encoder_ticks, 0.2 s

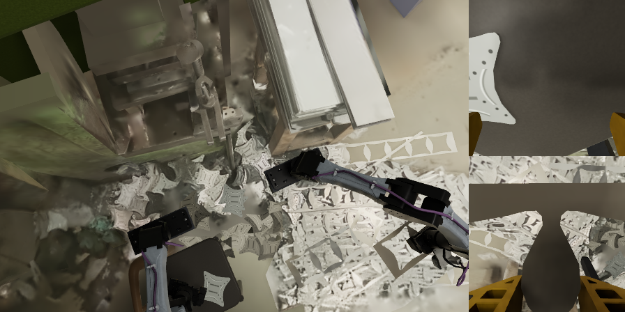R joints -143 150 119 -61 1 30, -384 -540 646, 1 4 -100, -14 99 4, 36. L joints 169 157 51 12 -2 28, -234 291 437, 6 -4 -100, 64 77 1, 93. Camera -72 17 1759, 19 -8 -98, -41 -91 0
427,3755,3406,1352,2065,2386,36,3973,3835,2632,2182,2030,2372,93

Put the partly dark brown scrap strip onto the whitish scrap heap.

427,3751,3413,1360,2058,2398,22,3973,3835,2632,2182,2030,2372,93
